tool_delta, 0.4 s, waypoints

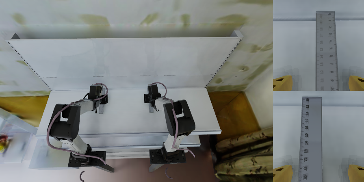R 120 901 518, 0 80 60, 100 -3 4, 60. L -250 897 511, -3 78 62, 100 1 3, 61. Camera 934, 1 84 54, 100 -1 0

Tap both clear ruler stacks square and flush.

R462493460501489503501 L458505459499487499501
